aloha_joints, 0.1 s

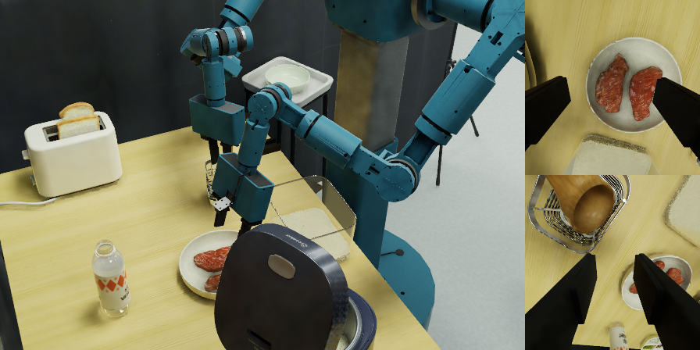R joints 139 -95 29 92 44 -108 63, 400 -100 165, 5 13 -99, -20 97 12, 31. L joints -124 -99 152 -87 -11 102 -63, 534 115 167, 29 -1 -96, -3 -100 0, 72. Torso joints 312. Base. Head -3 53. Camera 1151 981 1170, -49 -61 -62, -78 63 0
[-2.156, -1.729, 2.654, -1.523, -0.189, 1.787, -1.096, 1.00, 2.434, -1.659, 0.504, 1.604, 0.774, -1.883, 1.105, 0.44, 0.312, 0.000, 0.000, 0.000, -0.045, 0.918]

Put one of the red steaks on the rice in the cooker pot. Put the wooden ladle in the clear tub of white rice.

[-2.103, -1.758, 2.679, -1.479, -0.134, 1.725, -1.042, 1.00, 2.465, -1.614, 0.509, 1.761, 0.892, -2.014, 0.980, 0.74, 0.312, 0.000, 0.000, 0.000, -0.043, 0.917]
